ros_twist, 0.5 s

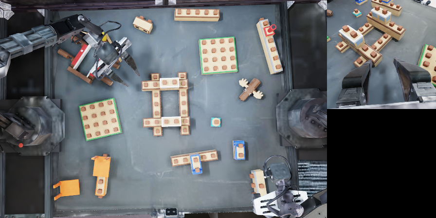R -246 -299 75, -5 2 -100, -10 99 3, 64. L 145 121 87, -65 -60 -48, -69 73 2, 43. Camera -8 15 856, 7 1 -100, -3 -100 -1

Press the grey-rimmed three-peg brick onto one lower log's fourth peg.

right_twist: {linear: {x: 0.000, y: 0.000, z: 0.001}, angular: {x: 0.00, y: 0.01, z: 0.00}}
right_gripper: {position: 0.065}
left_twist: {linear: {x: 0.000, y: 0.000, z: 0.000}, angular: {x: 0.00, y: 0.00, z: 0.00}}
left_gripper: {position: 0.045}
